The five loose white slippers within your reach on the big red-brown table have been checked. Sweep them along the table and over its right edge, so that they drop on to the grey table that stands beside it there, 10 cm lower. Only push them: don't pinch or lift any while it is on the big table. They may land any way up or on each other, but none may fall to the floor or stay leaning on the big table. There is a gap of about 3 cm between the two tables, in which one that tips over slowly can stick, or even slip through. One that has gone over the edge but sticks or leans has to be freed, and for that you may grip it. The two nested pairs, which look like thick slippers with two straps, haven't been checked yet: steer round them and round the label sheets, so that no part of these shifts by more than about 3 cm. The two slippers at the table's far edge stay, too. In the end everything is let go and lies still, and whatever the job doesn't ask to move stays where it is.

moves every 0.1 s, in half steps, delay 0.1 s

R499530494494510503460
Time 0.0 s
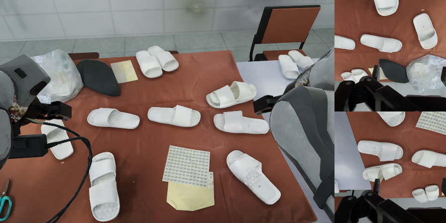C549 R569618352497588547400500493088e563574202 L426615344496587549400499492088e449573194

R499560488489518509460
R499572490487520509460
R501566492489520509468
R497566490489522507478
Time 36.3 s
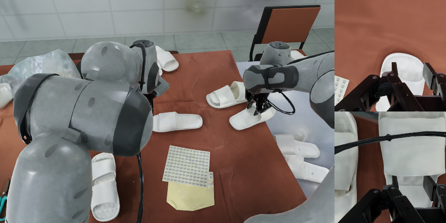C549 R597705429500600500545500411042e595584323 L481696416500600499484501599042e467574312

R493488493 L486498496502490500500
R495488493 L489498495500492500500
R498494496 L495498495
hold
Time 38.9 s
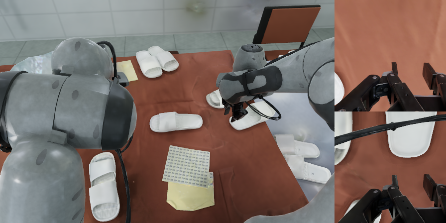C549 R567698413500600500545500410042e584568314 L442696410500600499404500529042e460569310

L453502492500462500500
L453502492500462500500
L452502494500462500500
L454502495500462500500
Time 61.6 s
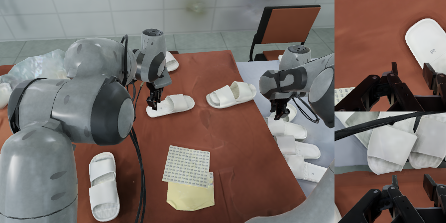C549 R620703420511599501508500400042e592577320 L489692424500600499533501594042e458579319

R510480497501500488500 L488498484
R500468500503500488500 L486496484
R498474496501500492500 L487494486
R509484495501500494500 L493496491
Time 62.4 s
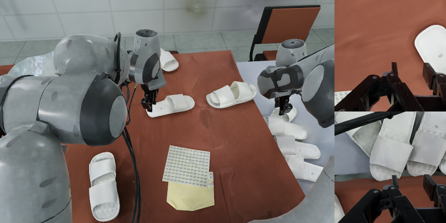C549 R622694420524597502508500400042e586572318 L484689420500600499533501594042e456574315

R502492498500500496500 L497500494
R500496496
hold
hold
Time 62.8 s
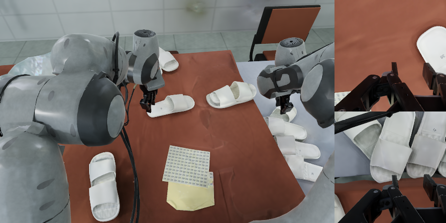C549 R623693420526597502508500400042e585571317 L483689419500600500533501594042e455573314

hold
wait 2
L480490482
L458480463
L445472451
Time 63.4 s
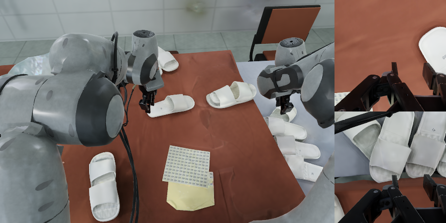C549 R623693420526597502508500400042e585571317 L481688417500600499533501594042e454571313

L449474452
L455480453
L453480454
L451476454
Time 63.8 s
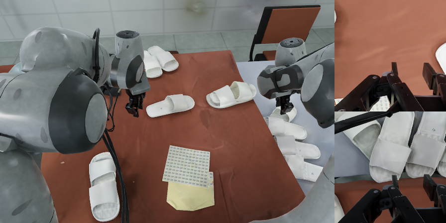C549 R623693420526597502508500400042e585571317 L470683407500600499533501594042e450563303

L453476454
L453478454
L451478454
L451478454
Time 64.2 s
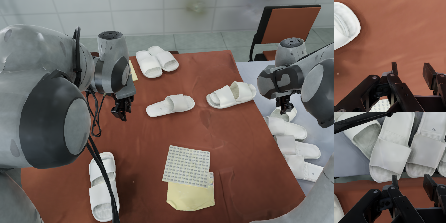C549 R623693420526597502508500400042e585571317 L461679399500600499533501594042e448557295

L453476454
L455478456
L460480461
L467486468
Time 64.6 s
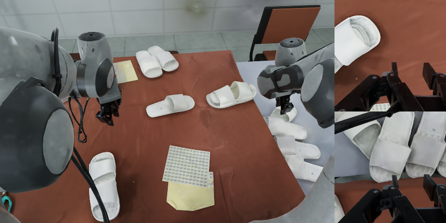C549 R623693420526597502508500400042e585571317 L449673389500600500533500594042e446552284

L477488475
L480490480
L489494489
L491494491
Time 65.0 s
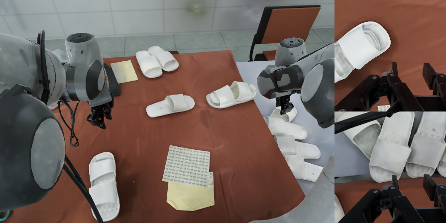C549 R623693420526597502508500400042e585571317 L444671384500600500533500594042e446550279

L491494489
L487492486
L487492488
L491496491
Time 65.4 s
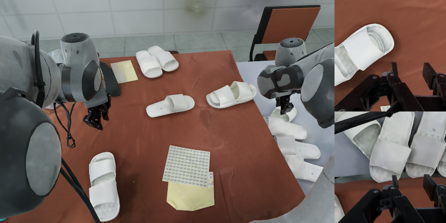C549 R623693420526597502508500400042e585571317 L442670382500600500533500594042e446549277

L491496489
L491494489
L495494493
hold
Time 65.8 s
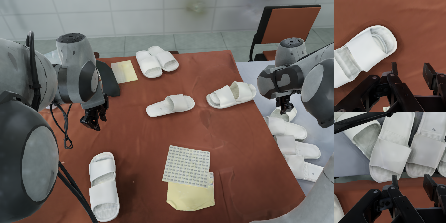C549 R623693420526597502508500400042e585571317 L440669380500600500533500594042e445549275

hold
hold
R472502513504510502500 L502500500500500500540
R445504526507522505500 L500500500500500500540
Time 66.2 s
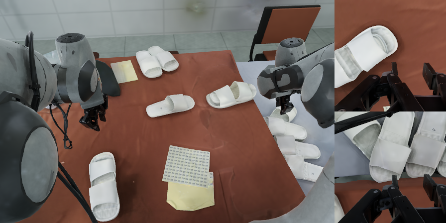C549 R622693420525597503507501400042e585571317 L440669380500600500533500594043e445549275

R432504532507524505500 L500500500500500500540
R438504529507524505500 L500500500500500500534
R444504528507524507500 L500500500500500500525
R440504527507522507500 L500500500500500500517
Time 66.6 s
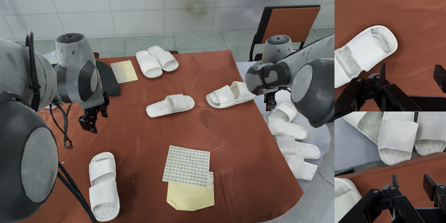C549 R608693426522598504489507401042e581572319 L440669380500600500533500594075e445549275

R436502531507524505500 L500500500500500500508
R438498529507526505500
R442496530505524505500
R446484528505522507500
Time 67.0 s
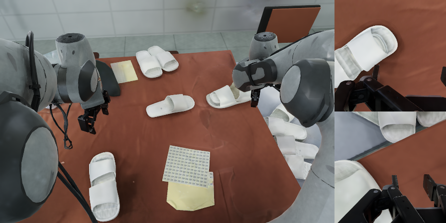C549 R596693431518598507473512404042e578573322 L440669380500600500533500594087e445549275

R446474528505522505500
R447470524505520505500
R443484524504522504500
R440498527505524507500
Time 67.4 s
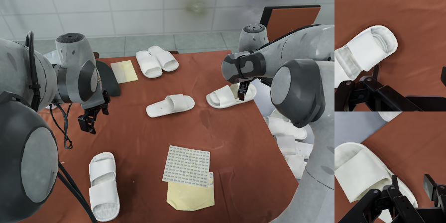C549 R583688437515599509455514412042e573573323 L440669380500600500533500594087e445549275

R440504529505524507500
R438504529505524507500
R440500529505524507500
R440502531503524506500
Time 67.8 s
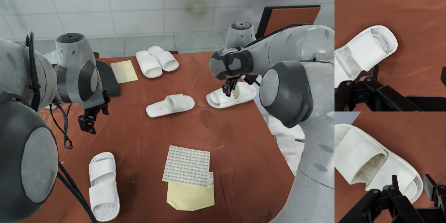C549 R570688443511599511439515422042e569576326 L440669380500600500533500594087e445549275

R440502531503524506500
R440502531503524506500
R440500529505524507500
R440502529503524506500
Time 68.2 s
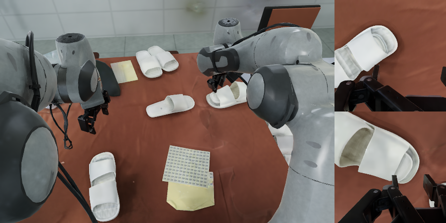C549 R556688449507599512425513435042e565580330 L440669380500600500533500594087e445549275

R438502529503524508500
R440502531503524508500
R442512530503524506500
R442522528503522506500
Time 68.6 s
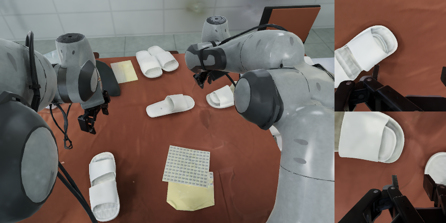C549 R543688455503599514414510450042e560585333 L440669380500600500533500594087e445549275

R444528528503520506500
R446526530503522506500
R448524528501522506500
R449526524501518506500
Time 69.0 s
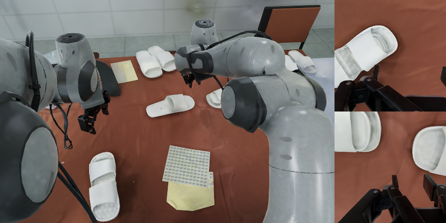C549 R532693459500599516407506463042e555592336 L440669380500600500533500594087e445549275

R470516517502512502500
R478508516502510502500
R476502515502512504500
R470506513500510504500
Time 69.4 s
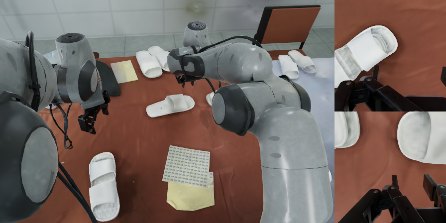C549 R524696463497598518403502474042e551599339 L440669380500600500533500594087e445549275

R479506510500508502500
R485504508500506500500
R487502507500506500500
R485504506
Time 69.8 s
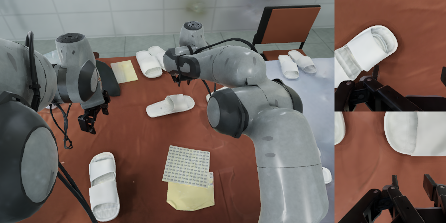C549 R519697465496598518402500480042e549603340 L440669380500600500533500594087e445549275

R487504509500504500500
R487504509500506502500
R491504505
R496502502
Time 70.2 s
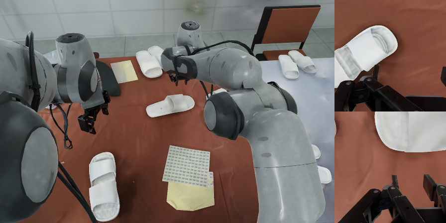C549 R517698466495598518402498483042e548606341 L440669380500600500533500594087e445549275

hold
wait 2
R492530499502496498500
R486558500502492498500
R490570499502494498500
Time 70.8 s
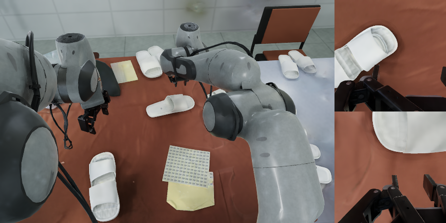C549 R515701466495598518402499481042e547607341 L440669380500600500533500594087e445549275

R500554496
R505524491498500498500
R504516482
R511510471492510499500
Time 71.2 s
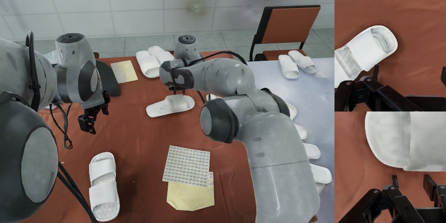C549 R515711464496598518402499479042e547611342 L440669380500600500533500594087e445549275

R521508460490520501500
R525500457488528501500
R525500457490534501500
R521500456490536501500
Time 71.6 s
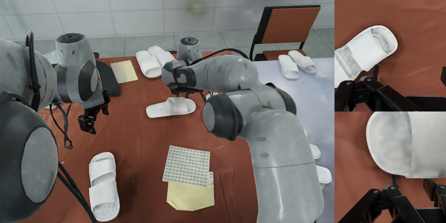C549 R519713457497599511400498497042e548606341 L440669380500600500533500594087e445549275

R519500456490536501500
R517500454490536499500
R513500453490536499500
R508502451492536499500
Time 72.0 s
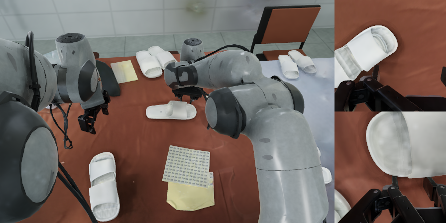C549 R523713448499600504403498525042e548599338 L440669380500600500533500594087e445549275

R508500451492536499500
R504500450496538500500
R500500450500538500500
R498500468502522498500
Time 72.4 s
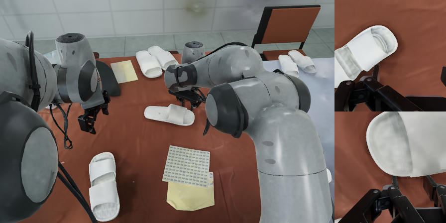C549 R525713438499600499414500551042e547592335 L440669380500600500533500594087e445549275

R500500486500506498500
R507474509
R514450516
R499418510500484500500
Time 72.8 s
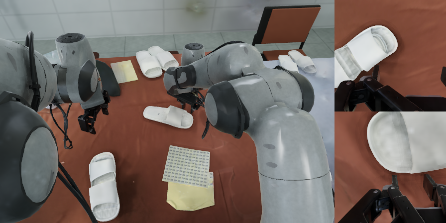C549 R525710436500600500418500557042e546588333 L440669380500600500533500594087e445549275

R482408498500468500500
R473446491500462500500
R479490492498462500500
R480516498498462500500
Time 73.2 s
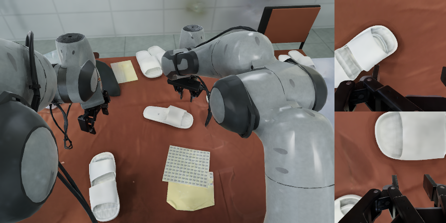C549 R522695436500600500407500536042e547582329 L440669380500600500533500594087e445549275

R478506501500462500500
R476494499500462500500
R478498495500462500500
R478502497500462500500
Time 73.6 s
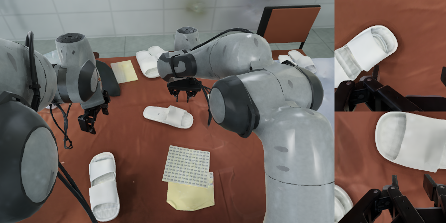C549 R517696436500600499400500508042e547583330 L440669380500600500533500594087e445549275

R478502497500462500500
R478500499500462500500
R478500497500462500500
R478500497500462500500
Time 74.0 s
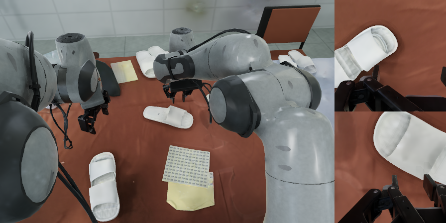C549 R512696435500600500402500479042e547584331 L440669380500600500533500594087e445549275

R476502497500462500500
R476502499500462500500
R478500499500462500500
R478500497500462500500
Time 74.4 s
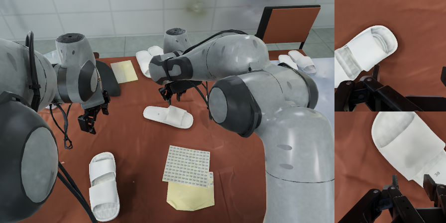C549 R507696435500600500411500455042e547584331 L440669380500600500533500594087e445549275

R478500497500462500500
R478502497500462500500
R478502499500462500500
R478500497498464500500
